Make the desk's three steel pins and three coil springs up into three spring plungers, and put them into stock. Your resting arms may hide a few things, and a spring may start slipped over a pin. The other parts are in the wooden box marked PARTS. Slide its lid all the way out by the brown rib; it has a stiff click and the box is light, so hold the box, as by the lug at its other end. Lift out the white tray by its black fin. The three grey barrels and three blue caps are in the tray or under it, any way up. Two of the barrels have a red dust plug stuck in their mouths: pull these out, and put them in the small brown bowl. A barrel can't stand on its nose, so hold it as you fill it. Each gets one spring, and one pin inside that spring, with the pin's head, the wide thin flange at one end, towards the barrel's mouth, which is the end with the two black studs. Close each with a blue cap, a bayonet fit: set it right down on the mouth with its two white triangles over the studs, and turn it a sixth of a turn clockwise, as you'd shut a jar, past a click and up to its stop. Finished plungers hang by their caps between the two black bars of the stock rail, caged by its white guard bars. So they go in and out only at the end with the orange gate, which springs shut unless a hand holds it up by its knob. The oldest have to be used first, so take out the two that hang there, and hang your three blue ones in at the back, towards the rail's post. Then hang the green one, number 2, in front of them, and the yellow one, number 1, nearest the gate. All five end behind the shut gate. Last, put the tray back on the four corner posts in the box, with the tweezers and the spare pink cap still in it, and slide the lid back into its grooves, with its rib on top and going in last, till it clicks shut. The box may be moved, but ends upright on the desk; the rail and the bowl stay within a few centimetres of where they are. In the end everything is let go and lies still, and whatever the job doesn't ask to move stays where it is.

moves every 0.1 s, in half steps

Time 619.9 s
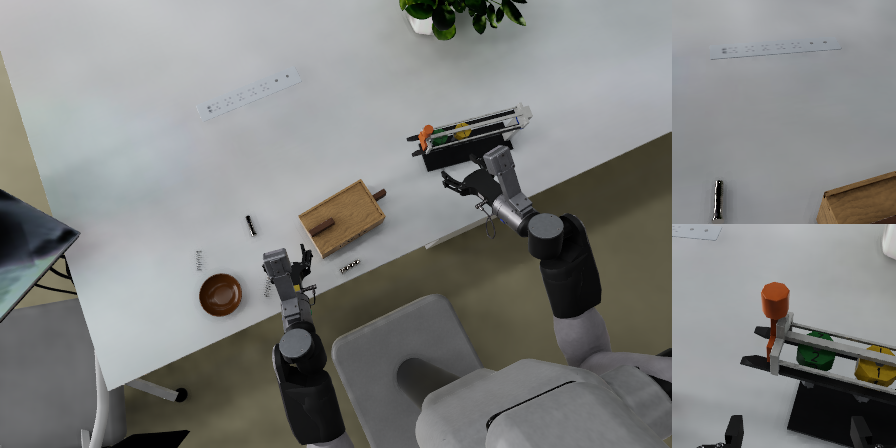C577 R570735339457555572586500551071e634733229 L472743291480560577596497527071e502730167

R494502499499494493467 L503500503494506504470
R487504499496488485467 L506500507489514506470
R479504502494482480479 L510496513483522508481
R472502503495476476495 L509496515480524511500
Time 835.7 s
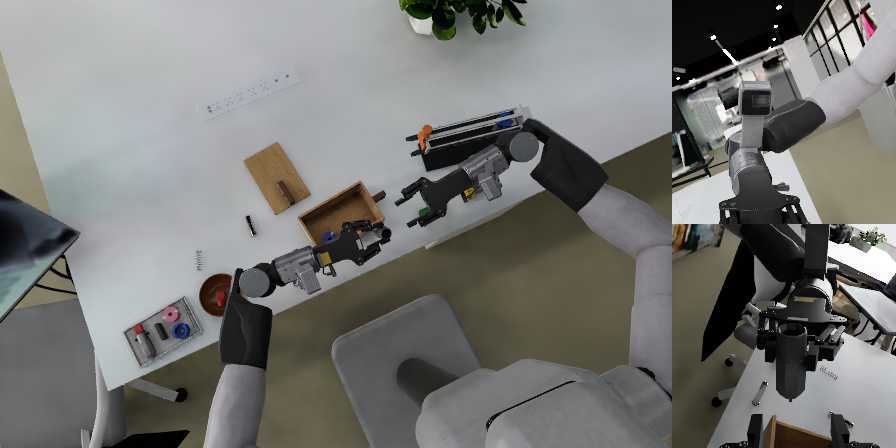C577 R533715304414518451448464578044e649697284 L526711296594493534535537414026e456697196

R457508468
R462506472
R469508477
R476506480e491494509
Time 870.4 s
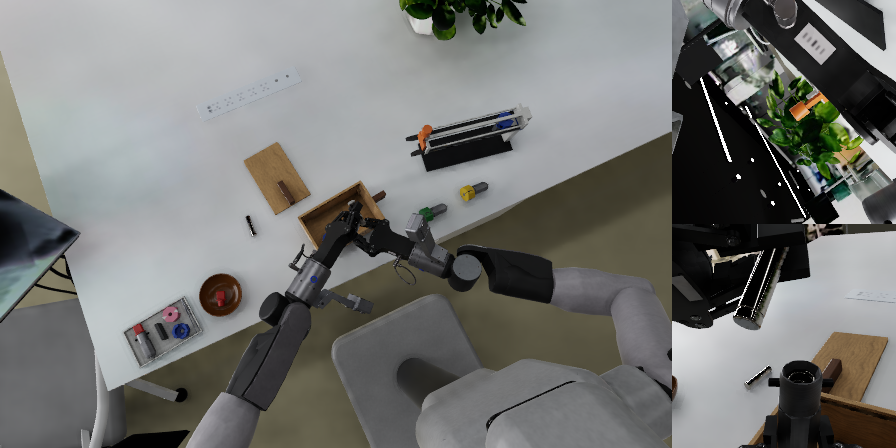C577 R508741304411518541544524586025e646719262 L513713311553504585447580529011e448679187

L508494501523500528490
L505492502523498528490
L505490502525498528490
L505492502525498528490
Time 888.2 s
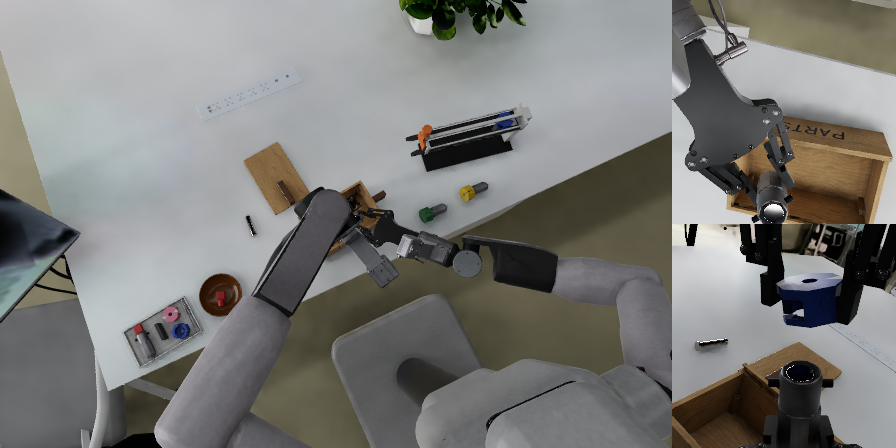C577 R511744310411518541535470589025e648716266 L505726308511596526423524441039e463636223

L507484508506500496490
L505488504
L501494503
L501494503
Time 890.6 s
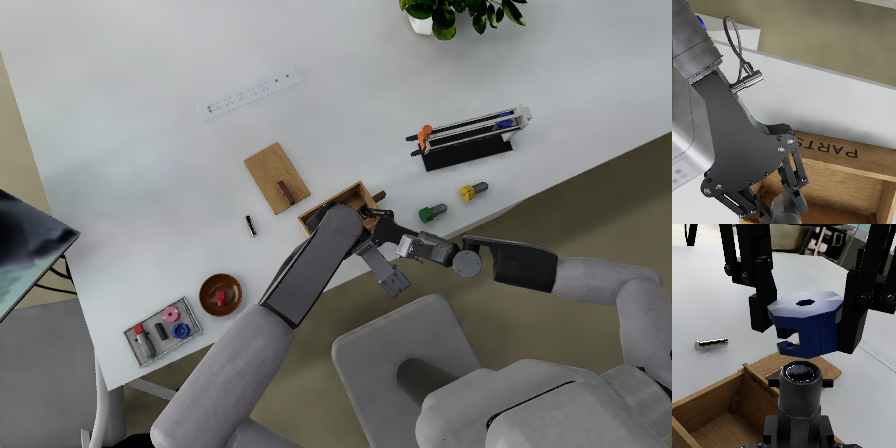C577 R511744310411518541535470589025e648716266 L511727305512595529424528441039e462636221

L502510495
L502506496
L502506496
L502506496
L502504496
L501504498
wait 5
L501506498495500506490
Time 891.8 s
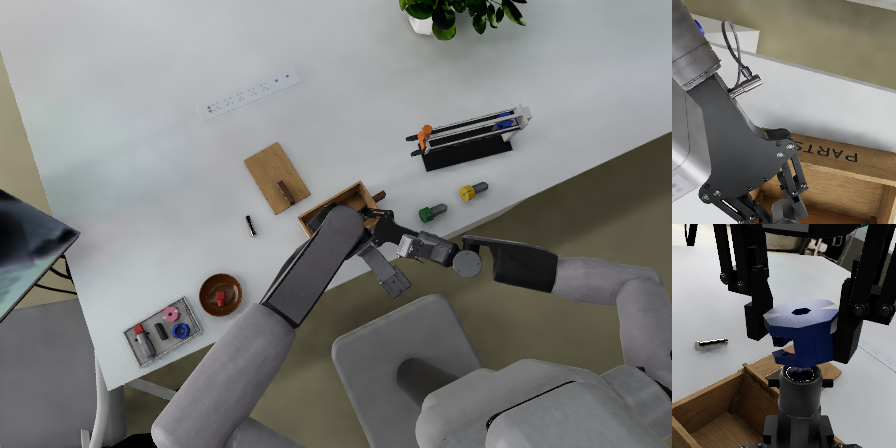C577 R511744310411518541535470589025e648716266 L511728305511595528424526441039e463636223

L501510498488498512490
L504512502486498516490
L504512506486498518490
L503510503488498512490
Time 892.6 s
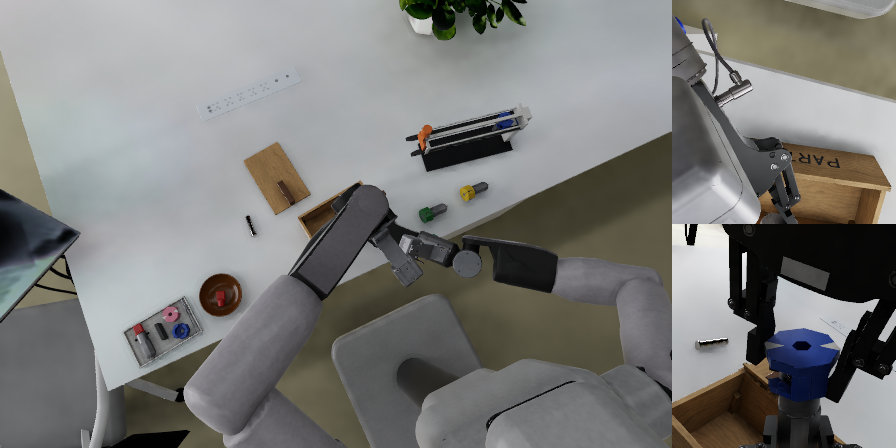C577 R511744310411518541535470589025e648716266 L512733306500599517423511438039e471636232

L499512502
L499512502e508496506
L500514504e510496507
L499510502
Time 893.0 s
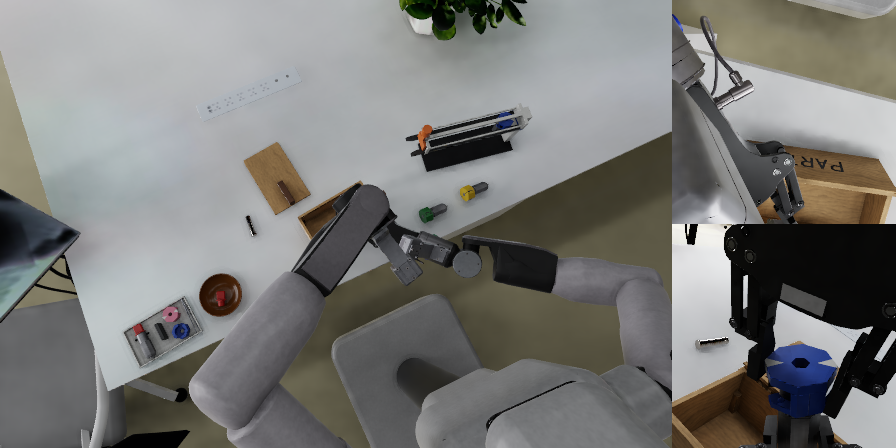C577 R512744310411518541535470589025e648716266 L512735306500599517423511438039e472636233

L499510502
L498514504
L498514504
R497494497 L500500500
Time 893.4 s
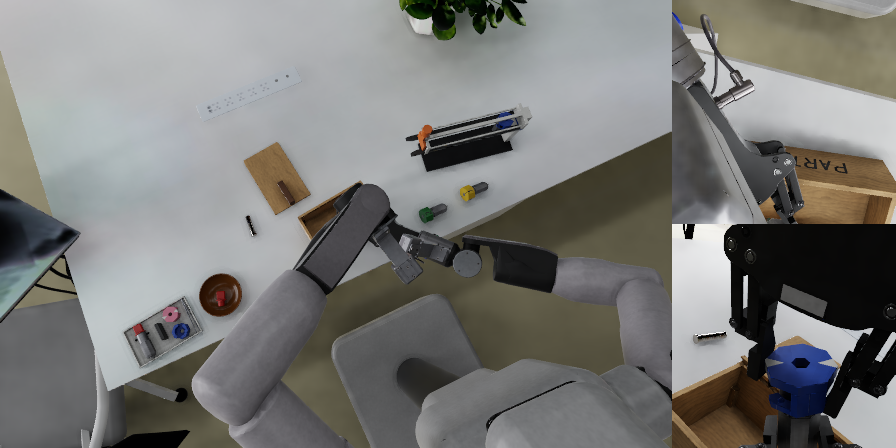C577 R512746310411519542535470588025e648716266 L513736307500599517423511438039e472637234

R495492496 L500500500
R495492496
R495492496
R495492496
R495492496
R495492496 L500504500502504501490
R495492496 L499508502501510503490
R495492496 L499506502502522505490
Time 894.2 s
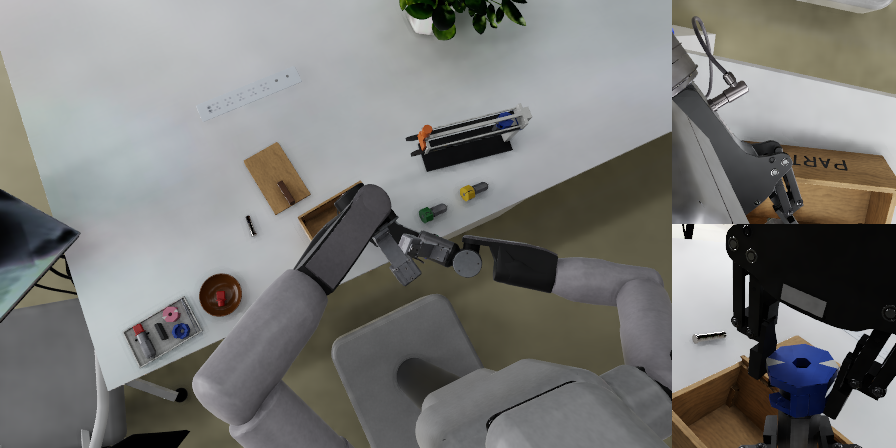C577 R512746311411519542535470588025e648716266 L513736307500598518419510443039e473637234

R495492496 L498506499505530509490
R495490496 L498504499504532511490
R494490495 L496504498504532511490
R494490495 L498504499504534511490
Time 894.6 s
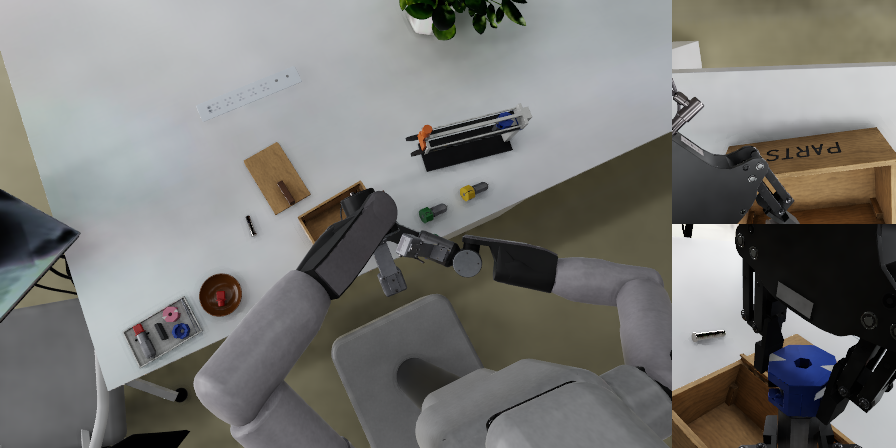C577 R512746311412519542536470588025e648716266 L513737307497598522407505465039e473636234

R494490495 L498504499505534509490
R494490495 L496504498505532509490e492504494
R494488493 L496502498504532511490
R494488495 L498502499504532511490
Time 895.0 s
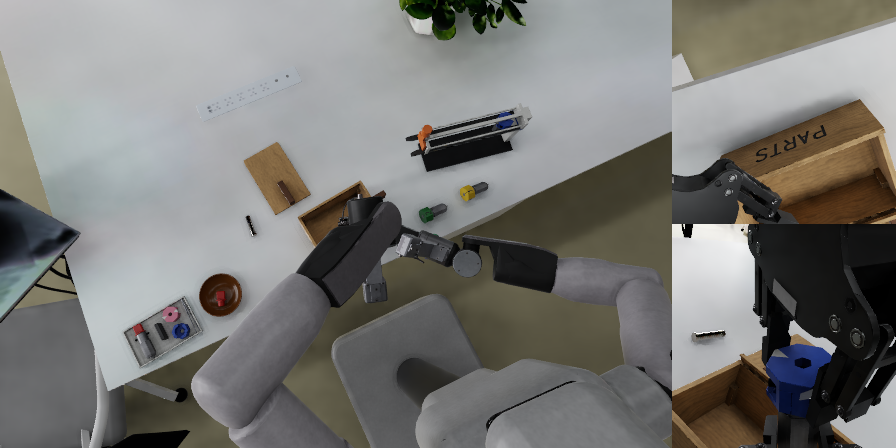C577 R512746311412519542536470588025e648716266 L512737307496597526401499489039e473635233

R494490495 L498502499505532509490
R494490495 L498502499505532509490
R494488493 L498502499505532509490
R494488493 L498502499505532509490
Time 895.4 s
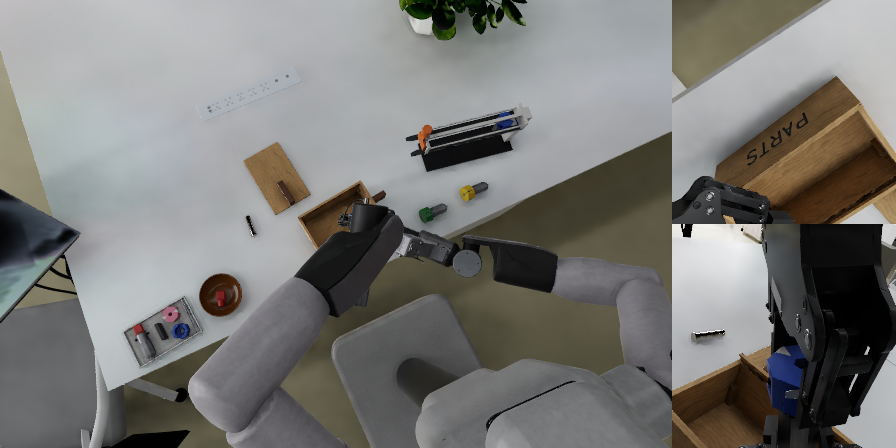C577 R512746311412519542536470588025e648716266 L512737308496595530401492514039e472635232

R494490493 L498502499504532511490
R494490493 L498502499504534511490
R494488493 L498502499505534509490e486512492
R494488493 L499502497502516505490e487512494
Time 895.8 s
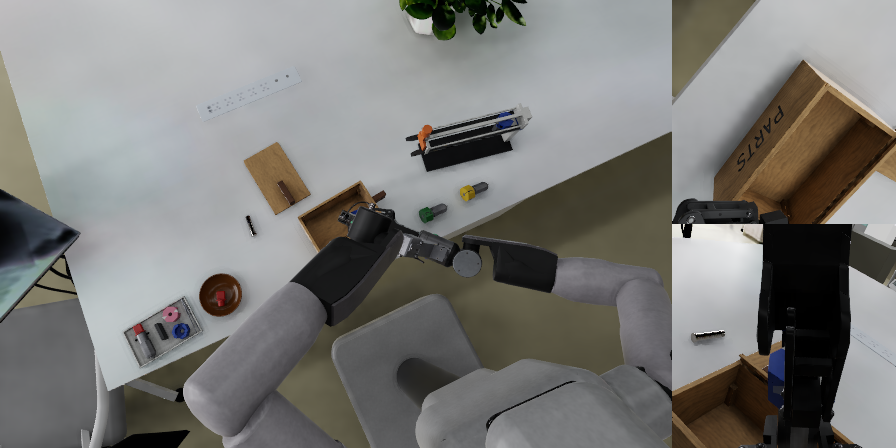C577 R512746311412519542536470588025e648716266 L512736308497594534408484536039e470636231

R494490493
R494490495
R494490495 L500504500
R494490495 L500504500
R495490496 L500504500
R495490496 L500504500
R494490495 L500504500
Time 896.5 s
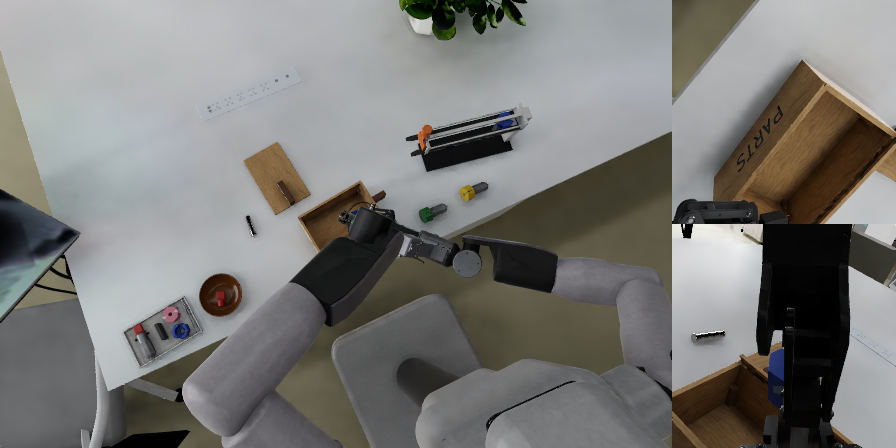C577 R512746311412519542536470588025e648716266 L512736308497594534408484536039e470636231

R494490495 L500504500500500500514
R495490496 L500504500500500500514
R495492496 L501504498500500500510
R505510504
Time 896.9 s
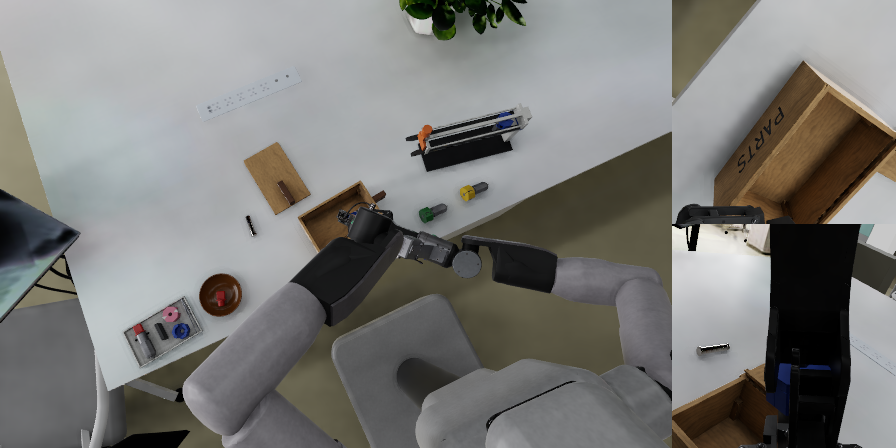C577 R511743309410517541535470589025e648716266 L512737308497594534408484536051e470637231

R505510504
R505510504
R505510504
R505510504
R505510504
R505510504
R503508503
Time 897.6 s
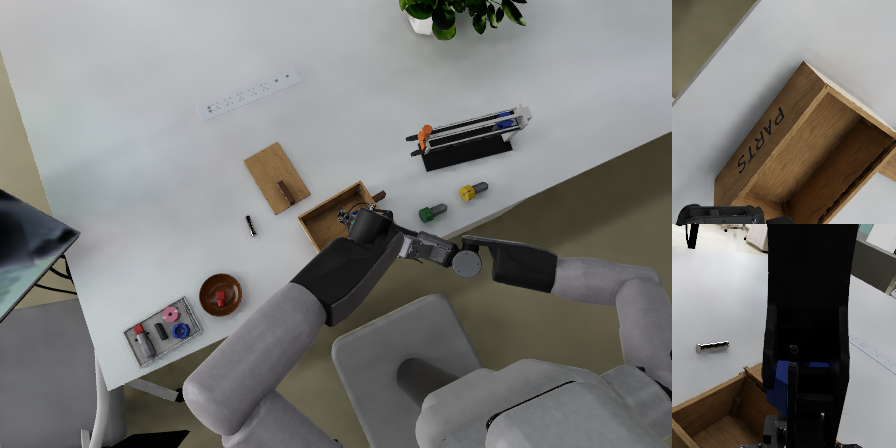C577 R511743310411517541535470589025e648716266 L512737308497594534408484536051e470636231

R504506502
R502504501
R502504501
R502504501
R502504501 L496472494
R502504501 L493444486
R502504501 L500444500504486491495
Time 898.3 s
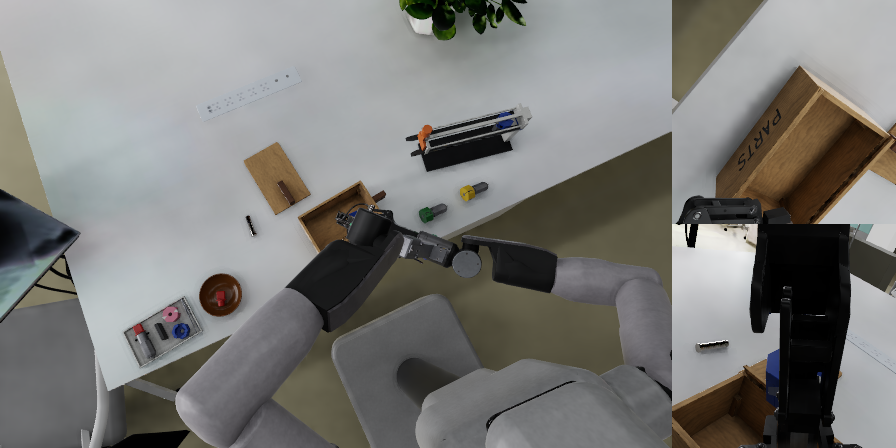C577 R511744310411517541535470589025e648716266 L511731306498594534407485534051e469634229

L508462512506472483495
R514506513496508498490 L510484517505468480500
R525510522491516496490 L512490523505468480500
R538514532486524496490 L514496524505468480500
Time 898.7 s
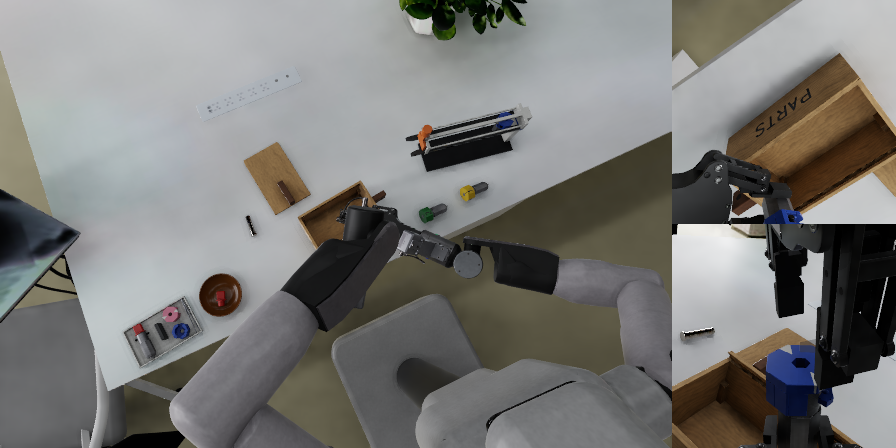C577 R515746313415521548542473587025e649716265 L514728309503593537401498511047e468634227

R544514539485530495490 L514498522503468479500
R547518541484532497490 L513500519500470480500
R547514541487532501490 L513498521502470481500
R548516539488534501490 L514498522501468478500
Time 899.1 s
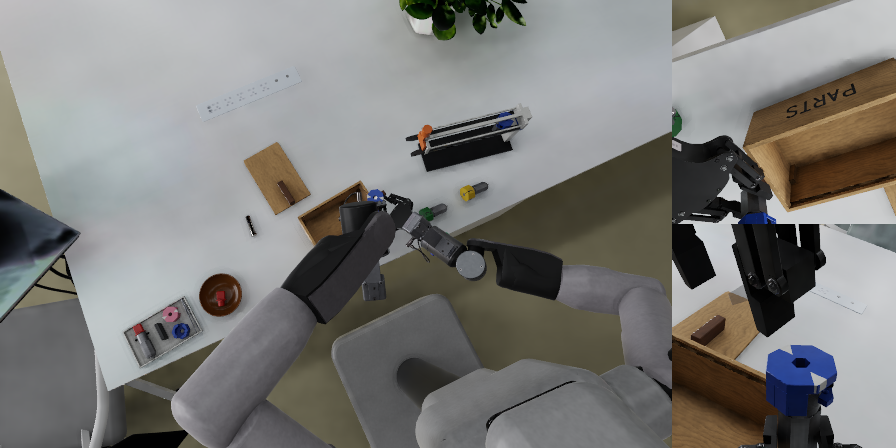C577 R526750323430529565562481576025e650718261 L517728313508592539402513488047e467636228

R546516538489534504490 L517498521501468478500e491526505
R545518537492534507490 L514498522501468478500e491528505
R547520541494536508490e482528461 L518500519499470478500
R547522541495534511490e479530460 L513498521499470478500
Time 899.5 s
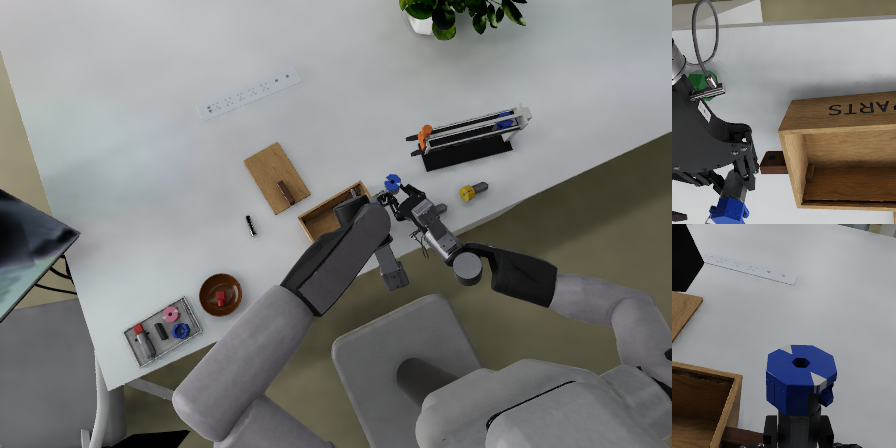C577 R536753332447529580580488558025e647723255 L520728317513590541410528466047e466641229

R547522541499534513490 L515498520499470478500
R549522542503534512490 L515500520497470477500
R547520541504534515490 L515498520497470477500
R547522541506532516490 L514498522496468479500
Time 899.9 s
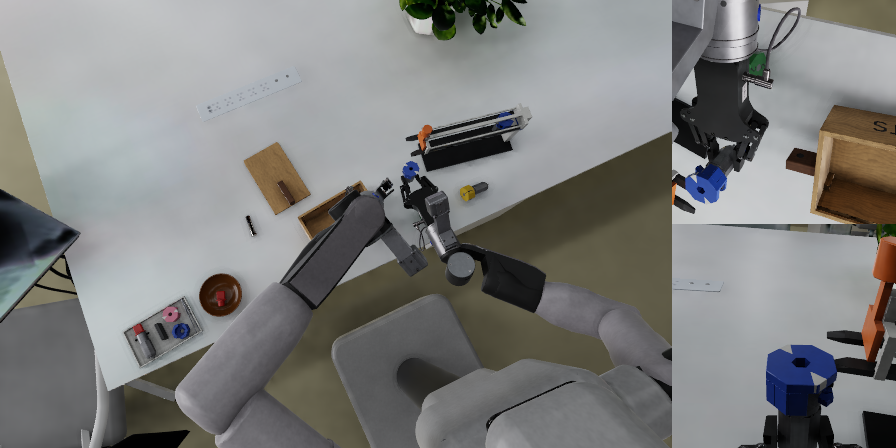C577 R546757341466522591593496536025e642727250 L523728321518589543427541446047e465645230

R547522541508530517490 L514498522496470479500
R527514523505518509490 L517498521497472477500
R506506505 L517498521497470477500
L517498521495470476500
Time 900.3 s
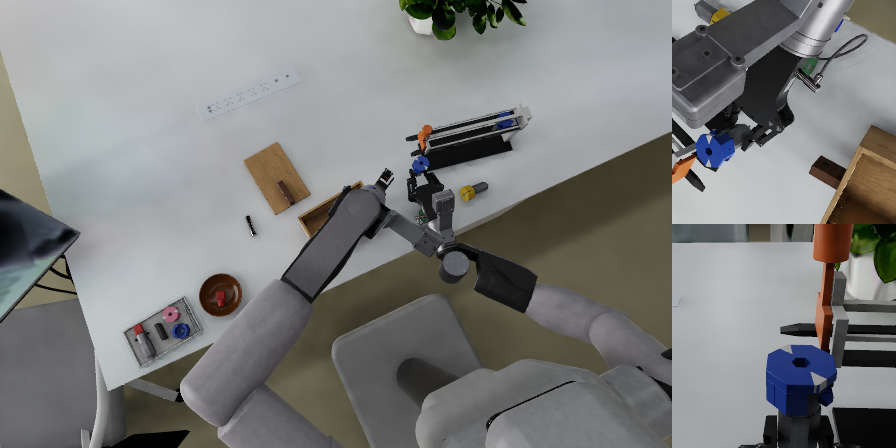C577 R551759345475518595597500526025e638729248 L526728325522587544448549430047e465649231

L519498522495472476500e499534506
L518498523495472476500e499536506
L518500519494470475500
L517498521495470476500
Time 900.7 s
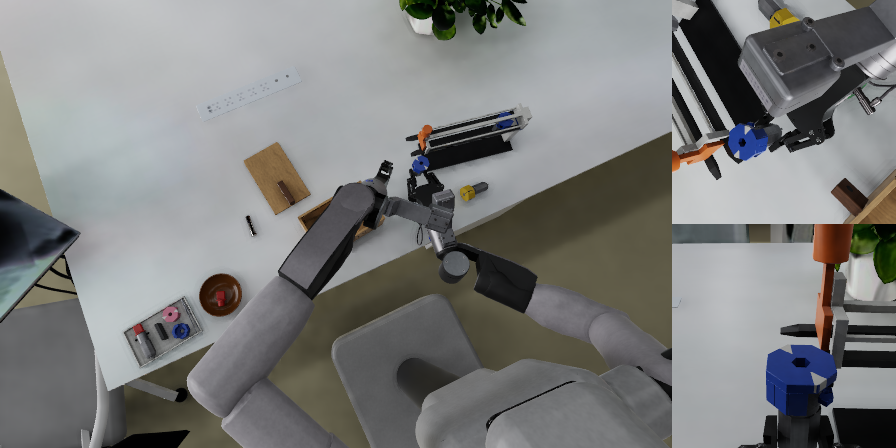C577 R551759345475518595597500526025e638729248 L529728329527584546474553419047e465655232

L519496522495472476500
L519498522494472475500
L516498523494472475500
L516498523494472475500
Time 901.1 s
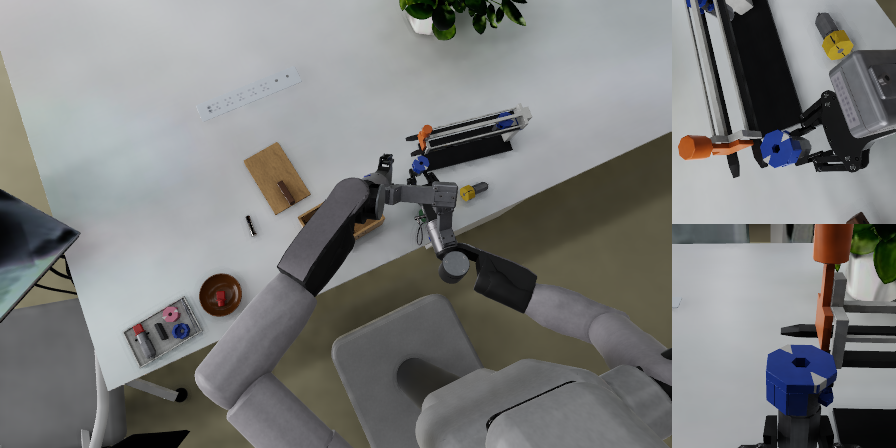C577 R551759345475518595597500526025e638729248 L532728333531582548501551414047e466661234

L516498523492472474500
L519498522492474474500
L516496523492472474500
L516498523492472474500
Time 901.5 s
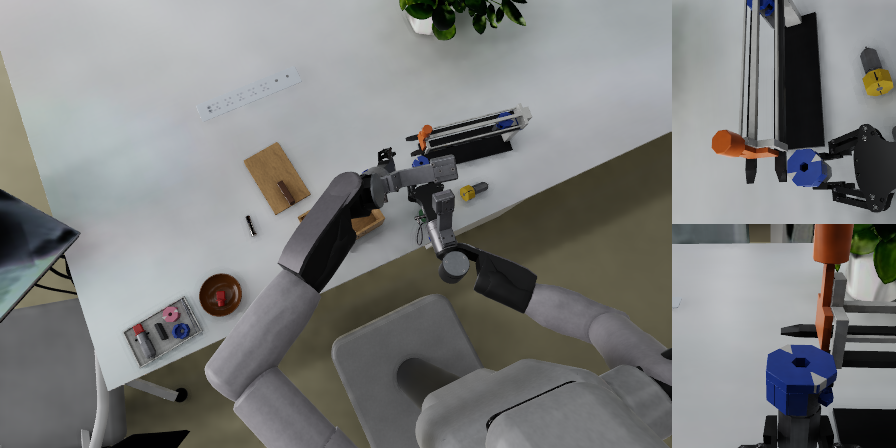C577 R551759345475518595597500526025e638729248 L535728336535579549524543413047e468666235

L516498523492474474500
L517498521490474474500
L516498523490474474500
L516498523490474474500
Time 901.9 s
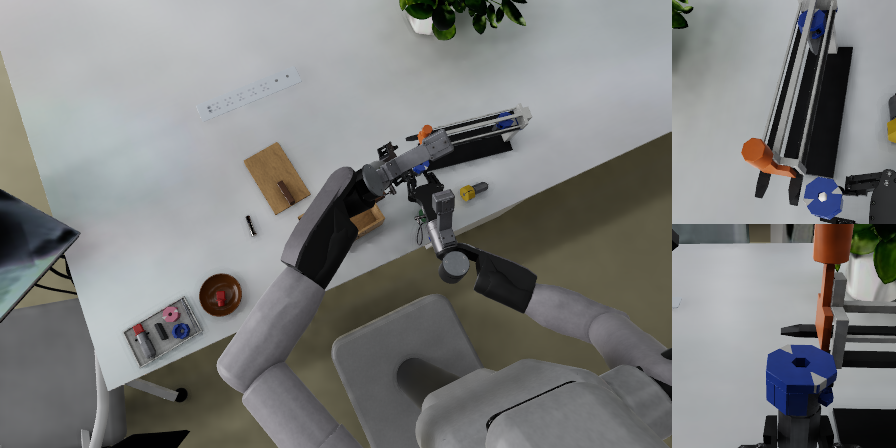C577 R551759345475518595597500526025e638729248 L538727341540576551548530418047e470672236

L516498523490474474500
L515498520491476476500
L512498516491480481500e520538505
L511498514492484483500e518532504
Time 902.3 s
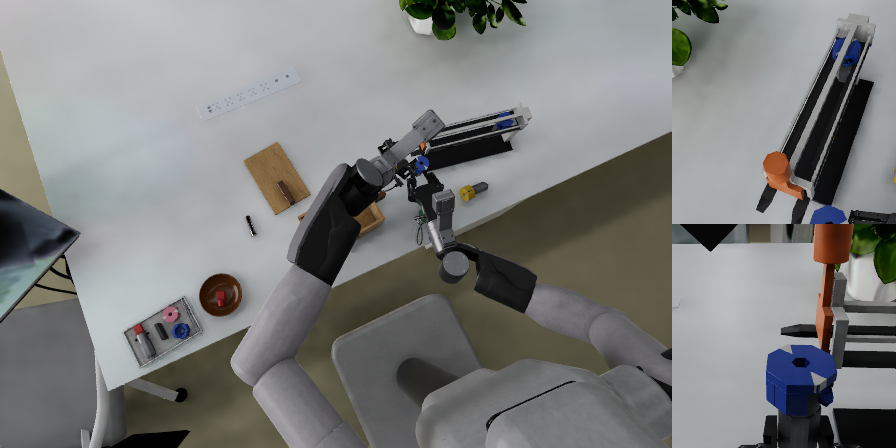C577 R551759345475518595597500526025e638729248 L541727345544573553566514426047e474680238

L511498514493484482500
L509498515492484483500
L509498515492484483500
L509496510494490489500
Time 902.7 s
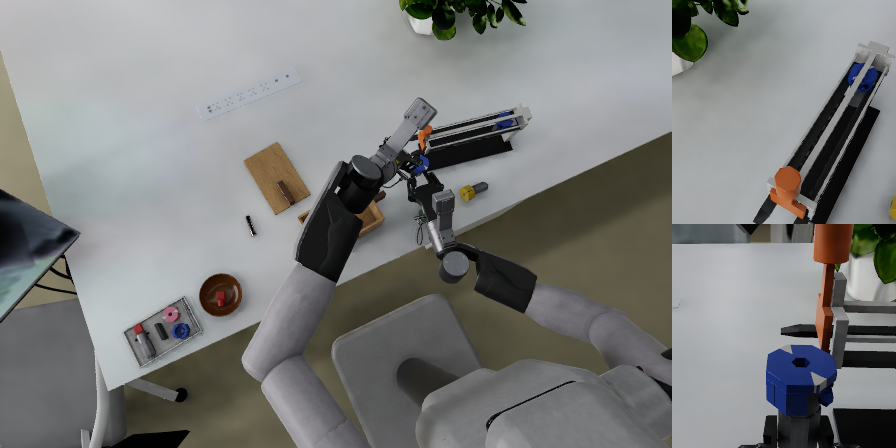C577 R551759345475518595597500526025e638729248 L542727347546571553575502433047e477684238

L505500504498496495500
L500498504
hold
L501496503
L501496503
L501496503
L501496503
L501496503
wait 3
L516504518
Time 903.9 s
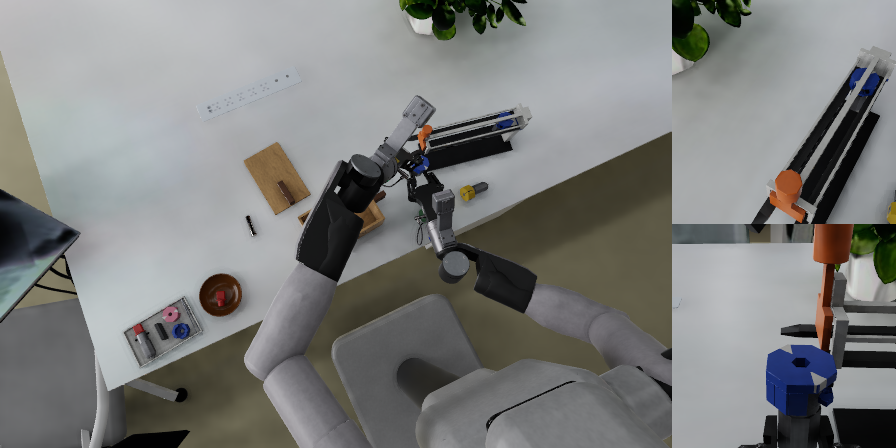C577 R551759345475518595597500526025e638729248 L543727347547570554575500434047e477685239

L533506534
L541510540
L536510538
L528510530
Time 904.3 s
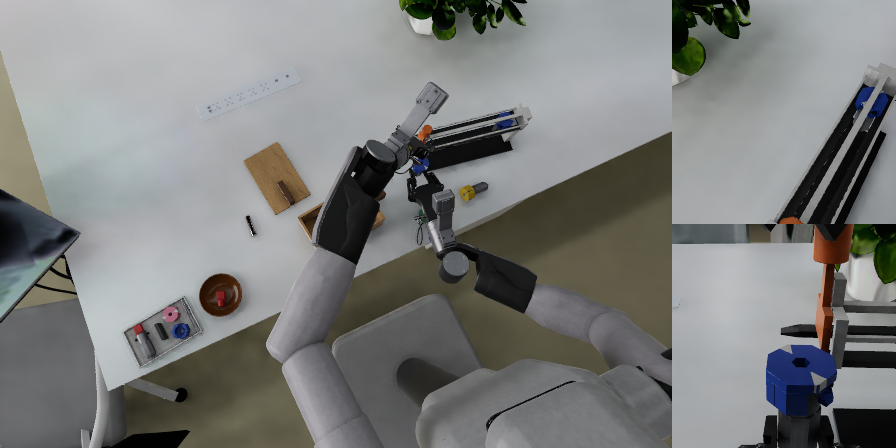C577 R551759345475518595597500526025e638729248 L550729355547570554576500434047e486683245

L524508526
L515504515
L509508510
L507512510
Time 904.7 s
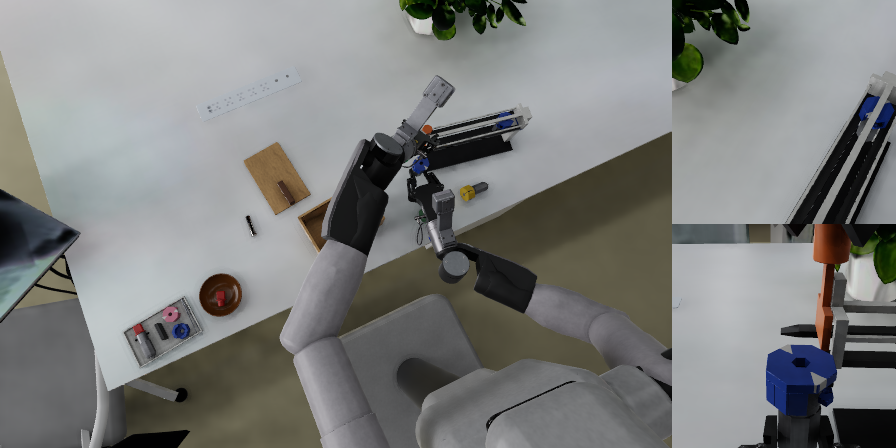C577 R551759345475518595597500526025e638729248 L553730359547570554576500435047e492682248

L507514508
L506512505
L505512504
L505514504
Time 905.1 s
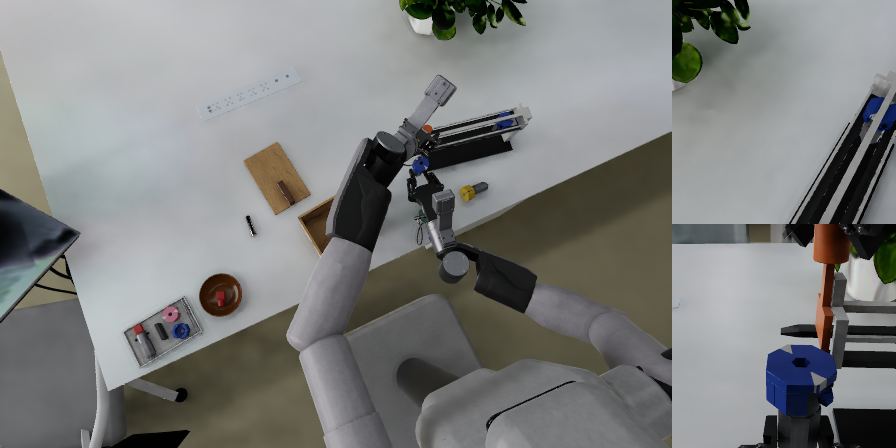C577 R551759345475518595597500526025e638729248 L555732361547570554576500435047e495682249

L506514505
L505512502
L503508499
L499506497
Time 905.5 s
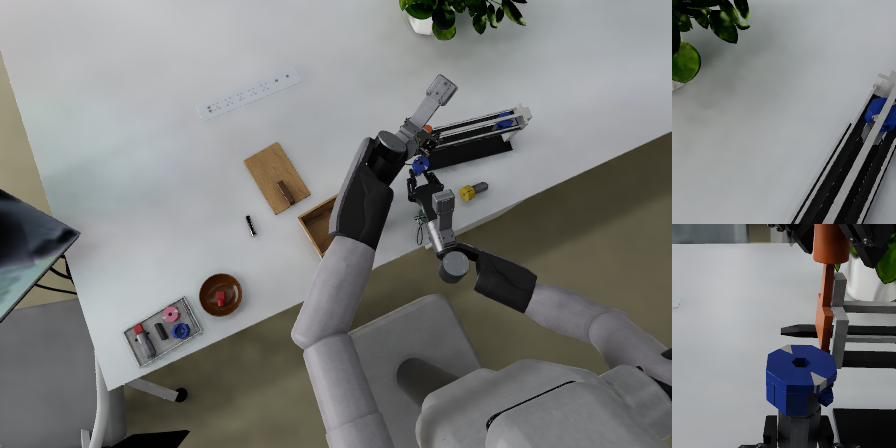C577 R551759345475518595597500526025e638729248 L555733362547570554576500435047e497682249

L499506497499500502463
L499504497499500502463
L499504497500500500476
L499504497500500500488
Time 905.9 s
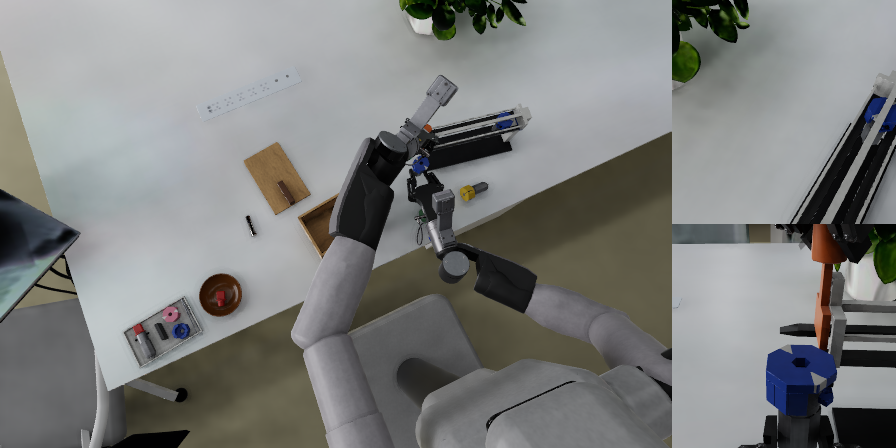C577 R551759345475518595597500526025e638729248 L555733361547570554576500435023e497682249

L499504497500500500488
L499504497499500502488
L498504499
L498504499
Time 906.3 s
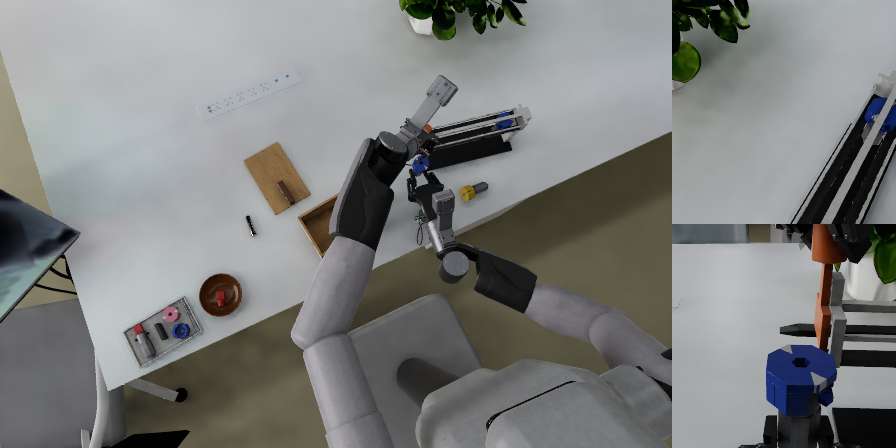C577 R551759345475518595597500526025e638729248 L555733361546570554576500435023e496682249

L499504497
L499504497
L498504499
L499504497
L499504497
L499504497
hold
L499504497
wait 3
R481500513 L500492500
R463498525504500502490 L500482500
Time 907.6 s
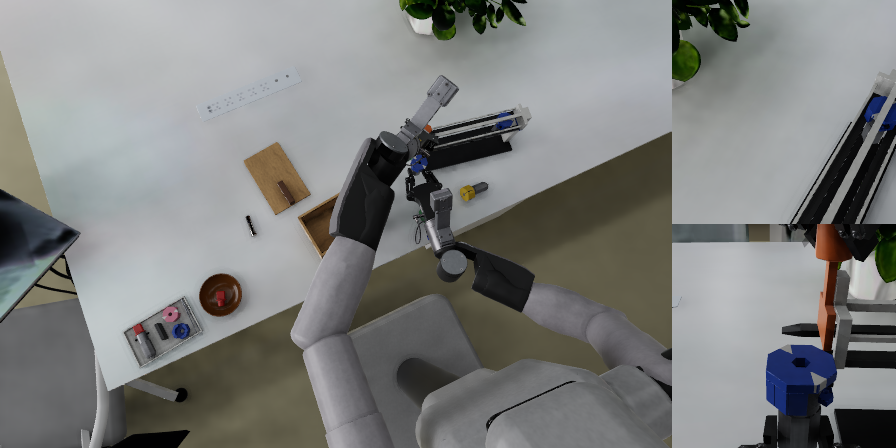C577 R549759347475517595597500525025e636729249 L555733361546571554576501435023e496682249

R452492529 L499472502
R455496526504500502490 L500468504
R462492527 L506472501
R469492521504500502490 L512476499
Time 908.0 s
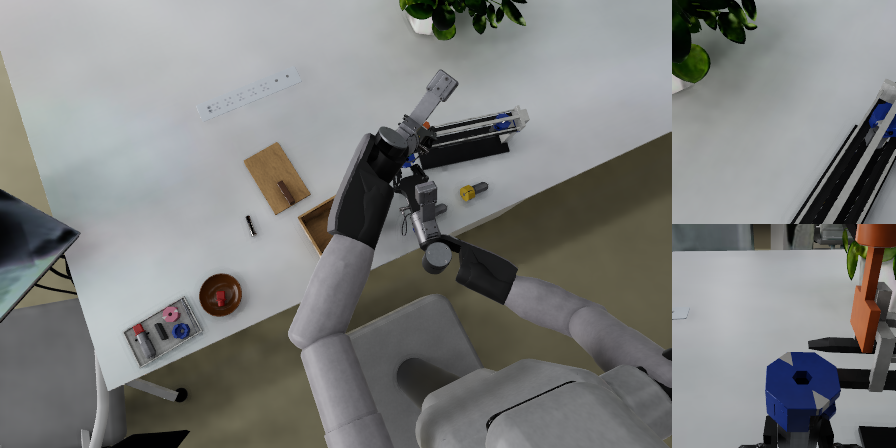C577 R541759352475515596597500525025e627730252 L553730362544571554576502436023e496680250

R476492515 L512478499
R485498509 L512480499
R493498510 L512484499
R499498513 L511488500
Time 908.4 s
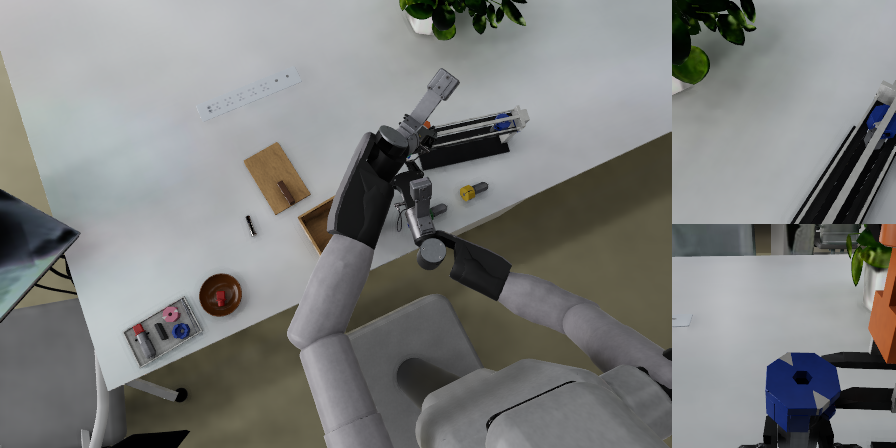C577 R539759354475514596597500525025e624730253 L553728361544571554576502435023e495680250

R500498515 L513488501
R501498518 L511488500
R501498518 L511488500e498486504
R501498512 L511488500e498486504
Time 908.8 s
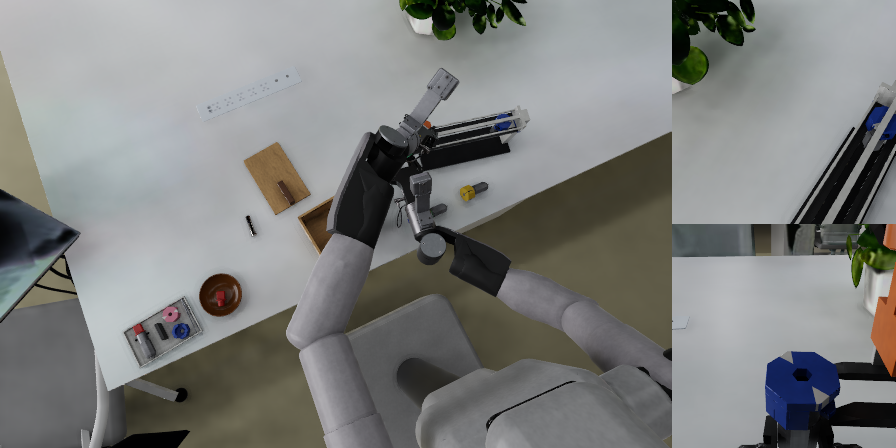C577 R539759357475514596597500525025e623729255 L554728361545571554576501435023e495679250

R501498507 L508488501
L508488501
L508490501
L508492501
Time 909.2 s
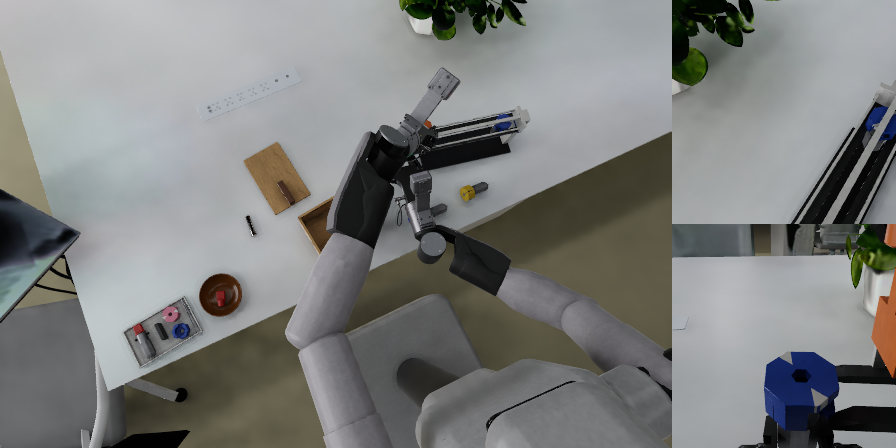C577 R539758357475514596597500525025e623729255 L554728361545571554576501435023e495678250

L508492501
L508492501
L508492501
L508492501
L508492501
L506494501
L504496502
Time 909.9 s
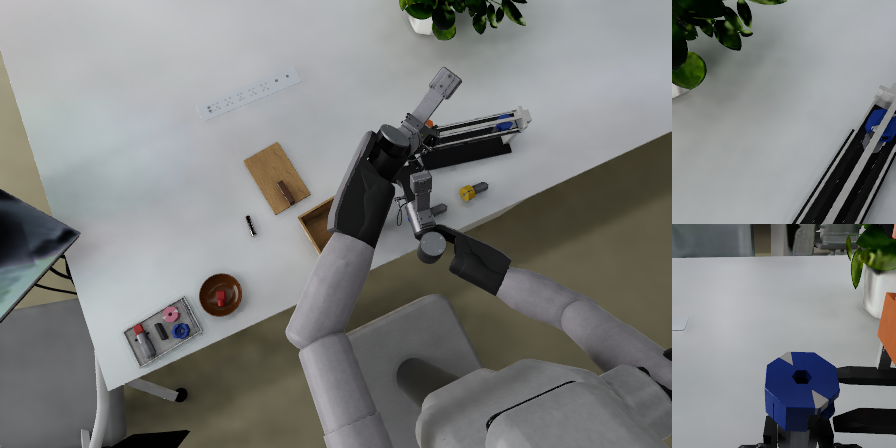C577 R539758357475514596597500525025e623729255 L555727361545571554576501435023e495678250

hold
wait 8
R504500500
R508500501
R513500501
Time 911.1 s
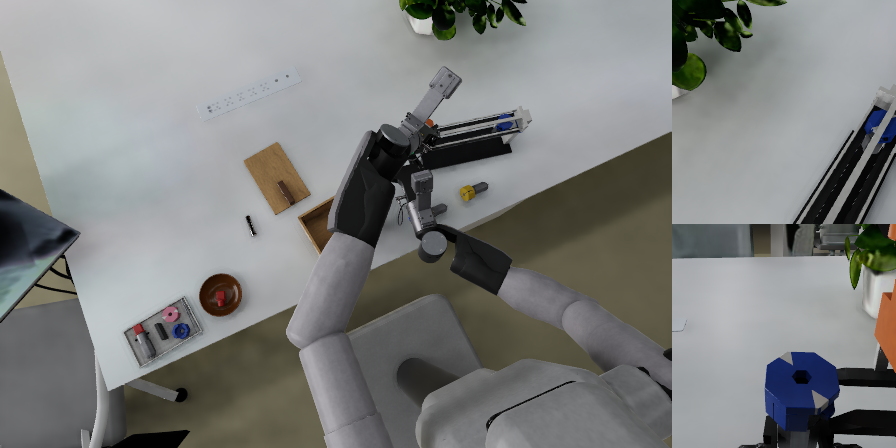C577 R540758358475514596597500525025e624729255 L555727362546571554576501435023e495678250

R514500502
R513500501
R513500501
R513502501
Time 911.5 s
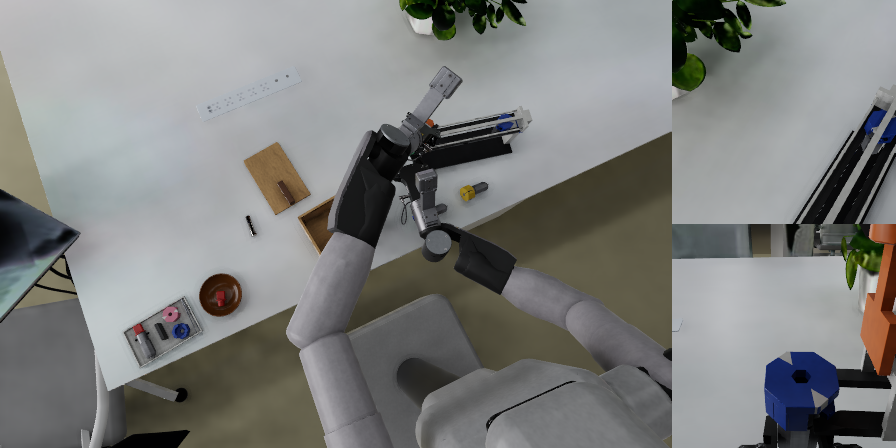C577 R542758358475514596597500525025e626729255 L555727362546571554576501435023e495678250

R513502501
R514502502
R517504501500502500490 L496502500
R515504500 L496502500
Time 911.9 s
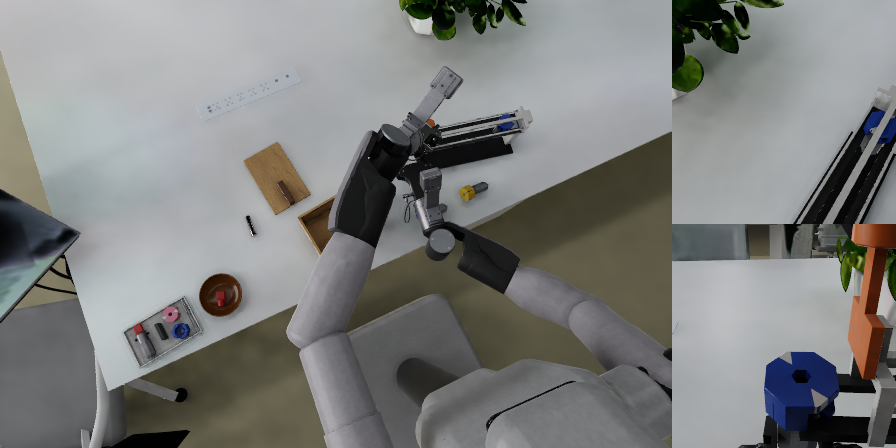C577 R544758359475513596597501525025e627729255 L556727361546570554576501434023e495678250

R515506500 L496502500
R519506502 L496502500
R517506501 L493502501
R515506500 L493504501
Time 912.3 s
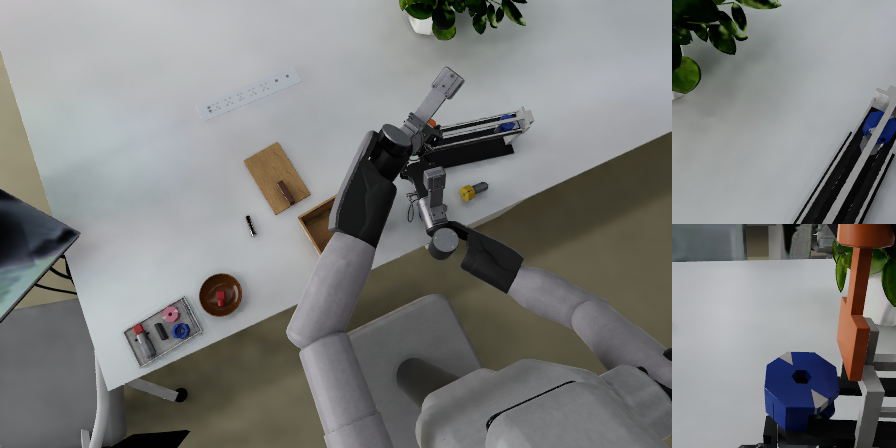C577 R547757360475513596597501525025e629728255 L556726361547570554575500434023e495678250

R517506501 L492504503
R517508501 L490504502
R500500500500500500490 L490504502
R500500500 L490504502
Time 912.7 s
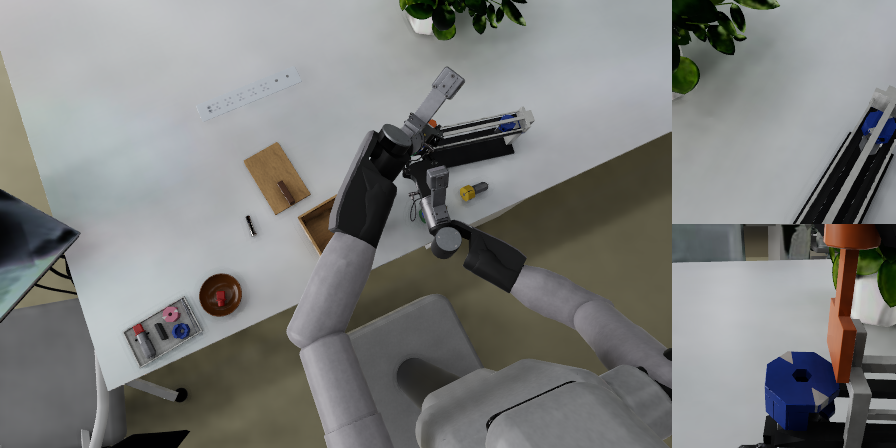C577 R548757360475513596597501525025e630728255 L557726361547570554575500434023e495678250

L490504502
L490504502
L490504502
R504502500 L490504502
R509502500 L492502503
R514502502 L493502501
R520502505 L493502501
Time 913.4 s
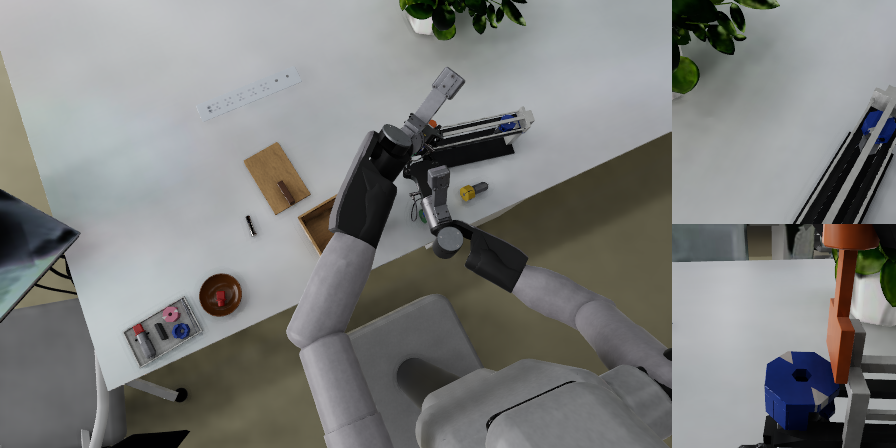C577 R548757360474513596597501526025e631728255 L557727361547570554575500434023e495678250

R520502505 L492502503
R524502506499504497490 L492502503
R500500500500500500490 L490502502
R500500500 L489502504
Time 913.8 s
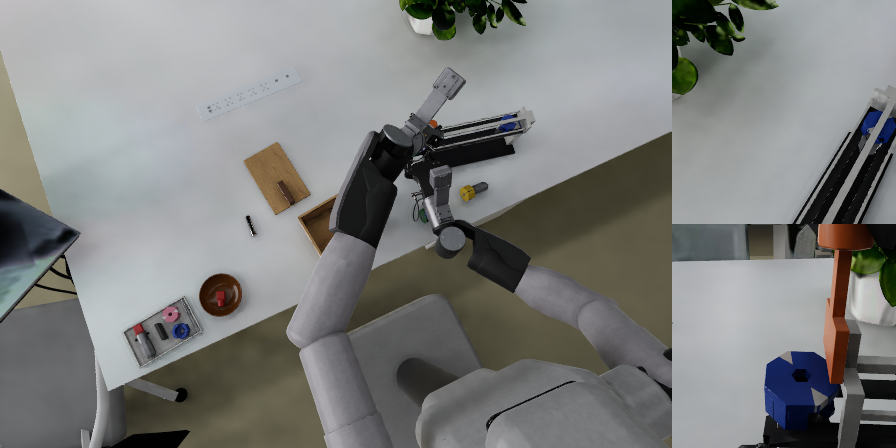C577 R549757360473513595596501527025e632728255 L557726361547570553575500434023e495678250

L489502504
L490502502
L490502502
R506500501 L489502504
R510500502499502497490 L489502504
R514500504 L490502502
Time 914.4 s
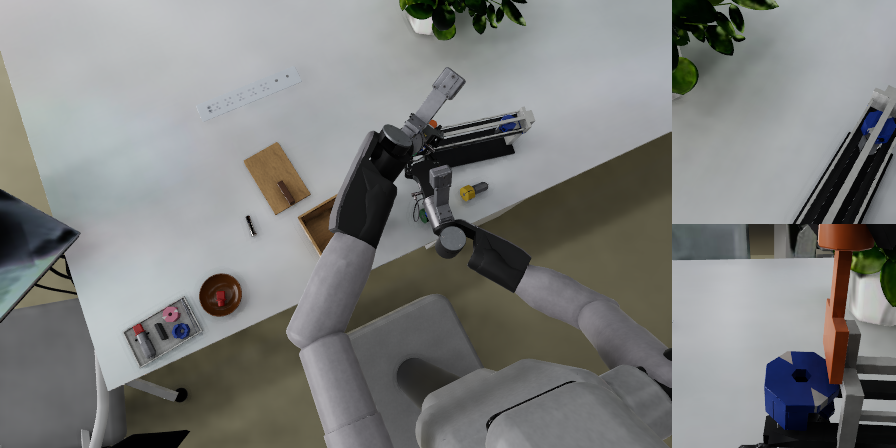C577 R549757360473514595596501527025e632728255 L557726361547570553575500434023e495678250

R518500504 L490502502
R522500505501504498490 L489502504
R525500507501506498490 L489502504
R523500508501506498490 L487502505
